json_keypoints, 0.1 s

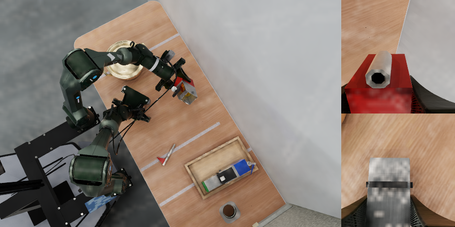R 212 82 30, 34 20 -92, 52 -85 1, 42. L 420 59 99, 51 -69 -51, 78 13 61, 48. Camera 213 -201 1102, 10 18 -98, 87 -49 0
{"right": {"points": [171.0, 57.8, 139.8, 195.8, 108.3, 29.4, 228.2, 55.6, 29.9]}, "left": {"points": [358.6, 142.2, 160.1, 446.6, 63.7, 119.7, 393.6, 54.6, 78.6]}}

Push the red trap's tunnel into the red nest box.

{"right": {"points": [174.6, 45.6, 174.4, 213.4, 79.4, 65.6, 224.2, 62.6, 66.0]}, "left": {"points": [358.7, 142.4, 160.2, 429.2, 60.9, 106.2, 411.0, 57.8, 92.2]}}
